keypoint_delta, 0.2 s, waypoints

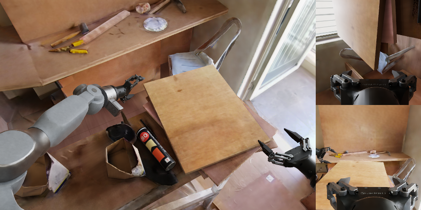R 367 661 378, -39 24 89, 91 -1 40, 102. L -82 786 693, 53 52 67, -51 83 -23, 102. Camera 869, 0 80 60, 100 0 0

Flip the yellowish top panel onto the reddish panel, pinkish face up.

L515504503503500498507501492
